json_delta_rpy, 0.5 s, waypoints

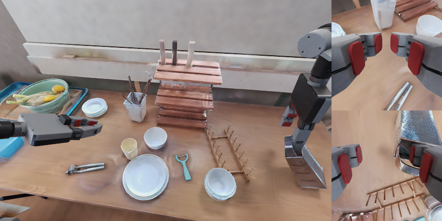R 469 -525 167, -6 -19 -98, -96 28 0, 106. L 536 302 159, 58 -50 -65, -66 -75 -1, 24. Base. Camera 78 -1 714, 71 -1 -71, -1 -100 0

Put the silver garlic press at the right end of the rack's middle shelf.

{"right": {"position": {"x": 0.4, "y": -0.1, "z": 5.3}}, "left": {"position": {"x": 0.1, "y": 0.0, "z": 0.0}, "rotation": {"roll": 0.0, "pitch": 0.1, "yaw": 0.0}}}
